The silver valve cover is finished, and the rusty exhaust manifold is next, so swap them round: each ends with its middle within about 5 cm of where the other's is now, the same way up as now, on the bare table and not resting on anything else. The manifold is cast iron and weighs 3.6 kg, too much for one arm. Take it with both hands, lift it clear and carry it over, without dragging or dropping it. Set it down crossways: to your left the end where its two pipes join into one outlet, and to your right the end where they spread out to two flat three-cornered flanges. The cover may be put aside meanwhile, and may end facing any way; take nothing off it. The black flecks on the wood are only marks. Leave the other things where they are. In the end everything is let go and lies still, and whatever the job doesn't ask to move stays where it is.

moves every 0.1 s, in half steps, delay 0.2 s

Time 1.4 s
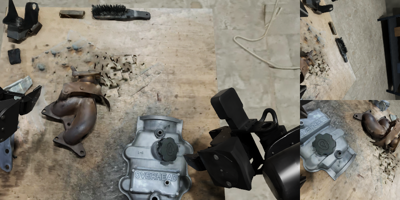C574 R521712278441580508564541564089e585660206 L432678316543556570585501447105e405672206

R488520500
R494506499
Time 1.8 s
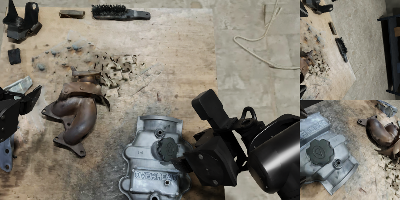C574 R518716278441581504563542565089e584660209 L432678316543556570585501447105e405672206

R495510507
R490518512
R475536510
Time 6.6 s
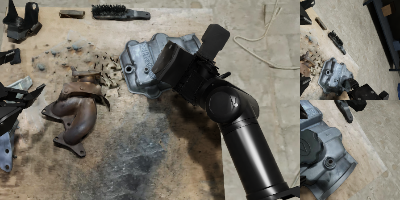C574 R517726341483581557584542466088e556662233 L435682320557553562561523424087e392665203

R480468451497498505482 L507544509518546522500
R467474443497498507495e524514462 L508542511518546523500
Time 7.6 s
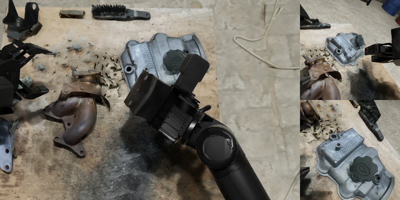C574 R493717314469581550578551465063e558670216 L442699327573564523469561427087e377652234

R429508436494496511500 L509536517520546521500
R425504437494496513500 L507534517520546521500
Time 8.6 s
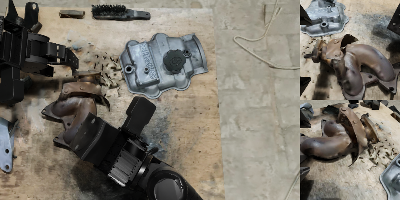C574 R460722289453579539571561464063e549674208 L449716334551586496414551506087e396644272

R495508505 L496508501503510508500
R496502501
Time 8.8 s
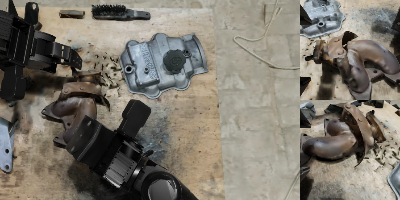C574 R459723289453579539571560464063e549674209 L449717334548587496413548512087e397642274

hold
hold
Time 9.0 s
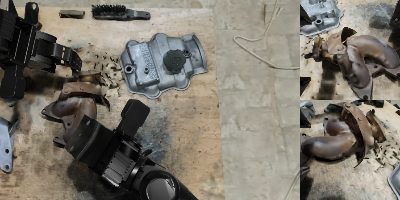C574 R458723289453579539571560464063e548674209 L449717334548588495413548512087e397641275

hold
R492510503503502504500 L505508505
R487520506506502509500 L512518510
R476542512503502508500 L528542508
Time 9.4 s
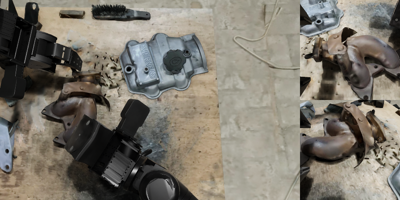C574 R458723290452578540570562465063e548674209 L449718335547588495413547513087e398641275

R467556519501504506500 L535560505
R465552522e469490537 L532562497e535504515
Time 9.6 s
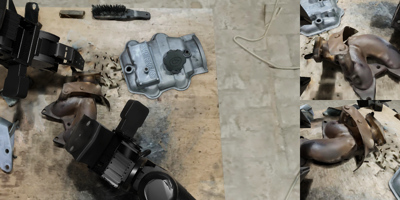C574 R456727292449575542568565465063e546674210 L452721336548588496413548513087e401642276

R473546520e477486544 L526552496e530502513
R485530519 L514538496
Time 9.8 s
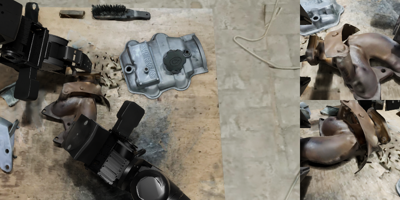C574 R451733294448574543565566464063e542673214 L456729336548588496413548513087e405643278

R490518512 L512524496
R491514507 L506516501
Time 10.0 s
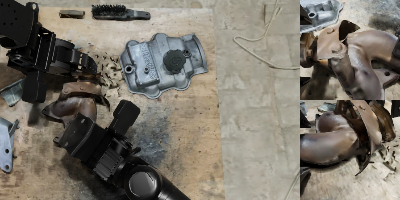C574 R449736295449574543566566464063e541672216 L458732335547588495413548513087e406643278

R491512507 L506514501
R495508505502498498460 L504510499500502500460
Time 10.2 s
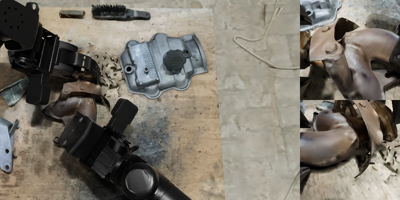C574 R449737296449574543566566464063e540671218 L458733335547588495413548513087e408644279

R499502504502498498460 L502504500500502500460
R500500500500498500460 L500500502500500500460
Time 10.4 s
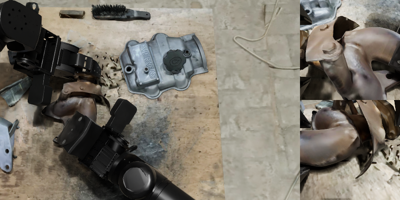C574 R448738297449575543566566464052e540671220 L459734335547588495413548513077e408644279

R500500500500498500460 L498502500500500500460
R500500500500500500460 L498502500500500500460
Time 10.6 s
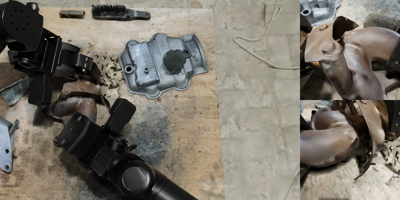C574 R448738297449575542566566464050e541670221 L459734335548588495413548514061e409644279

R500500500502500500460 L498502500500498500460
hold
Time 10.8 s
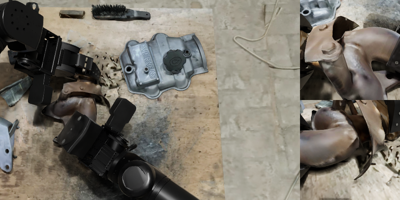C574 R448738297449575542566566464050e541670221 L459734335548588495413548514061e409644279

hold
hold
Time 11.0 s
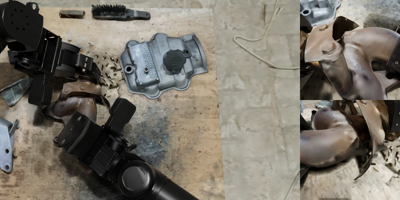C574 R448738297449575543567566465050e541670221 L459734335548588495413548513061e409644279

hold
R494492503 L503496506
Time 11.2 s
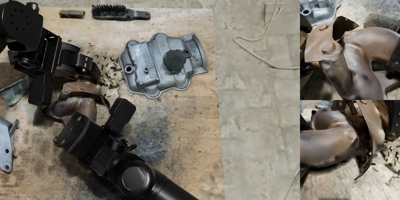C574 R448738297449575543567566465050e541670221 L459734335548588495413548513061e409644279

R489484508503498504490 L506490511502500498490
R485478510503498506490 L508484515
R482470513505498505490 L511478519505500495490
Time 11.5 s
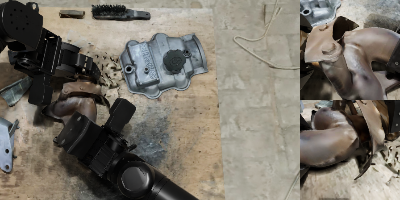C574 R448738297449575542567566464050e541670222 L459734335548588494413548513061e409644279

R482466513505498505490 L511476517505500495490
R483464511505498505490 L511472517
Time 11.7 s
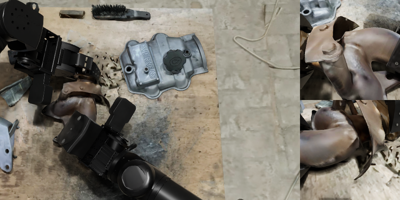C574 R448738297449575542567566464050e541669223 L459734335548588495413548513061e409644279

R483460511505500505490 L510468515
R483456511505500505490 L510466515
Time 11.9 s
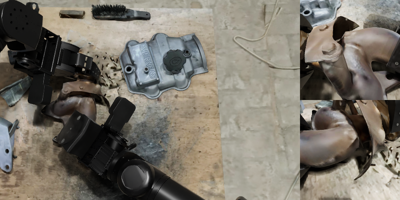C574 R448737297449575542567565465050e542669223 L459733336548588495413548514061e408643279

R483456511505498505490e511492517 L510466515
R483456511505498505490e511490519 L513466516
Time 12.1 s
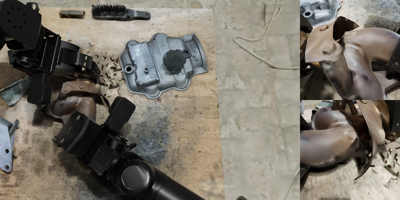C574 R448736297449575542567565464050e543669224 L459732335547588495413548514061e407643279

R484456513507498505490 L511466517
R483456511505500505490 L511466517
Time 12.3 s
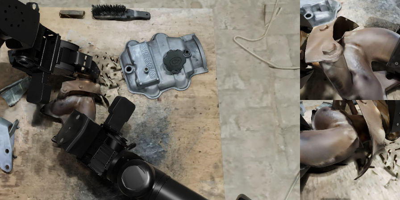C574 R448735297449575542567565464050e543668225 L459731335547588495413548514061e407643279

R483462509505498507490 L510472515
R481466511505498507490 L510478515
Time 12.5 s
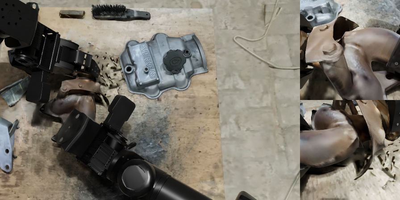C574 R448733297450575542567565464050e544668225 L459729335547588495413548514061e406643279

R483470511505498507490 L511480517
R481468511505500507490 L509480517
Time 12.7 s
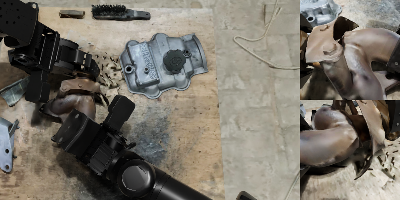C574 R448733297449575542567565465050e544668225 L459729335547588495413548514061e406643278

R481468511505500507490 L509480517
R481468511505500507490 L509480517
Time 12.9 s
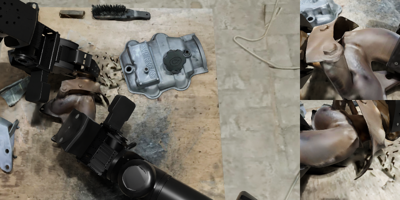C574 R448733297449575543567565465050e544668225 L459729336548588495413548514061e406643279

R481468511505500507490 L509480517
R481468511505498507490 L509480517
R481468511505498507490 L508482515
R481468511505500507490 L508482515
R481470509505500507490 L508484513
R481470509503498508490 L508484511
R481470507503498508490 L508486511
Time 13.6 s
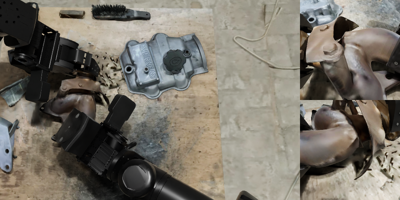C574 R448733297450575543567565465050e544668225 L459729336548588495413548514061e406643279

R481472507503498506490 L508486511
R481472507505500505490 L508486511
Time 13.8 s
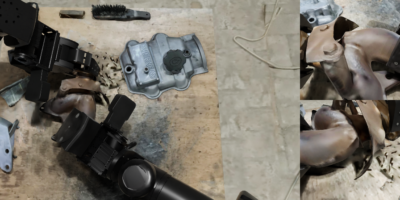C574 R448733297449575543567565465050e544668225 L459728336548588495413548514061e406643279

R481472507505500505490 L508488511
R481472507503498508490 L508488511
R481472505503498508490 L507488509
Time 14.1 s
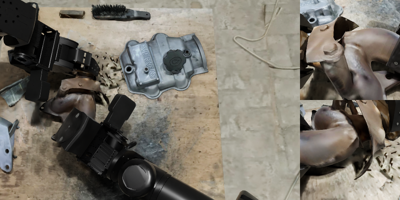C574 R448733298450575543567565465050e544668225 L459728336548588495413548514061e406643279

R481472507503498508490 L508488511
R481472507503498508490 L508488511
